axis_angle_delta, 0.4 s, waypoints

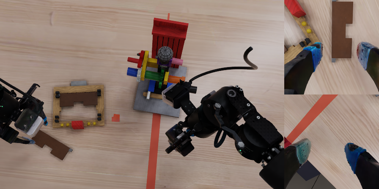R 235 -61 94, -11 29 -95, 69 -67 -28, 44. L 230 268 54, -21 -46 -86, -91 43 -1, 43. Camera 45 9 909, 33 3 -94, 9 -100 0

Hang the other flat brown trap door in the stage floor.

right position: -0.2 0.2 -0.1; rotation: 0.60 0.35 -0.72 0.1; gripper: 4.5
left position: -1.2 -2.0 -4.2; rotation: 0.95 -0.12 0.28 0.6; gripper: 4.3
